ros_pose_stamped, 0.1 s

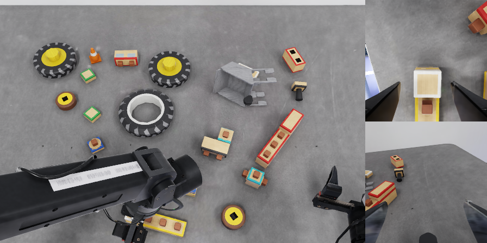R 231 -342 123, 95 -22 -22, -24 -97 -4, 88. L 177 97 39, 6 26 -96, 97 -25 0, 58. Camera -3 2 716, 51 0 -86, 1 -100 1
right_pose: {position: {x: 0.2307, y: -0.3425, z: 0.1229}, orientation: {x: 0.774, y: -0.104, z: 0.622, w: 0.060}}
right_gripper: {position: 0.0878}
left_pose: {position: {x: 0.1767, y: 0.0965, z: 0.0395}, orientation: {x: -0.782, y: -0.609, z: -0.104, w: 0.083}}
left_gripper: {position: 0.0581}

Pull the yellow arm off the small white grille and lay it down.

right_pose: {position: {x: 0.2307, y: -0.3426, z: 0.1230}, orientation: {x: 0.774, y: -0.104, z: 0.622, w: 0.061}}
left_pose: {position: {x: 0.1787, y: 0.0978, z: 0.0324}, orientation: {x: -0.784, y: -0.607, z: -0.103, w: 0.080}}
left_gripper: {position: 0.0540}
